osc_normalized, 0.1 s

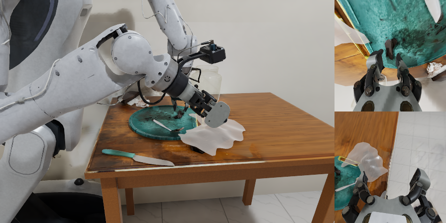R 450 -246 161, 80 12 -59, 15 -99 0, 121. L 423 92 36, 0 1 -100, -95 30 0, 31. Camera 282 -727 364, 10 92 -38, 99 -11 0

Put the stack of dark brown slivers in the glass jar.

[0.000, 0.000, 0.000, 0.000, 0.000, 0.000, -1.00, -0.001, 0.001, -0.020, 0.000, 0.000, 0.000, 0.50]
